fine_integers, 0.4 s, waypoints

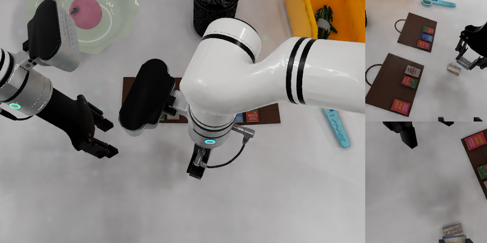R 325 -40 52, 1 1 -100, 92 -40 0, 31. L 353 109 95, -12 -52 -84, -95 -20 26, 39. Camera 99 0 785, 37 -1 -93, -3 -100 0
32483,-4007,5219,-26215,-17185,-210,3095,35268,10916,9505,20774,-15767,3126,3890

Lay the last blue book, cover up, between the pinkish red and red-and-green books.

31457,-3983,9019,-23646,-15729,-5084,2484,32454,10070,15042,19848,-11082,1728,3838
